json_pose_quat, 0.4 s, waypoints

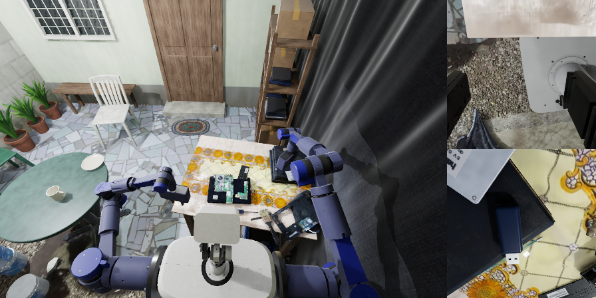R 593 -347 162, -1 0 -100, -74 67 0, 76. L 357 244 141, 0 0 -100, -16 -99 0, 47. Camera -108 -26 1096, 67 4 -74, 5 -100 0
{"right": {"position": [0.593, -0.347, 0.162], "rotation": [0.005, 0.404, -0.915, 0.000], "gripper": 0.076}, "left": {"position": [0.357, 0.244, 0.141], "rotation": [0.002, -0.997, 0.081, -0.002], "gripper": 0.047}}

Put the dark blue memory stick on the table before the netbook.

{"right": {"position": [0.600, -0.353, 0.165], "rotation": [0.001, 0.420, -0.908, 0.002], "gripper": 0.077}, "left": {"gripper": 0.046}}
